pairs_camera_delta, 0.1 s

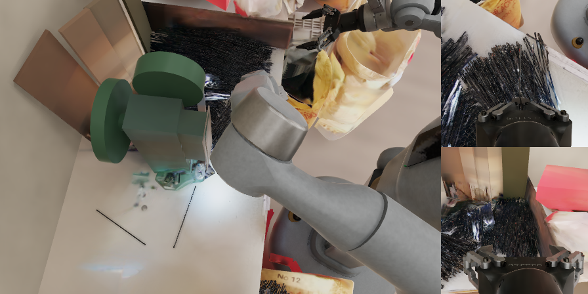R 233 -339 984, -80 0 60, 24 -92 31, 102. L 66 -51 1035, -6 22 97, 39 90 -18, 3. Camera 1023, 0 -33 -94

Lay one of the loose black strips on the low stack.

L: position x=-8 y=-7 z=+17 rotation rx=+1.1 ry=+0.0 rz=-0.2 grip=-3
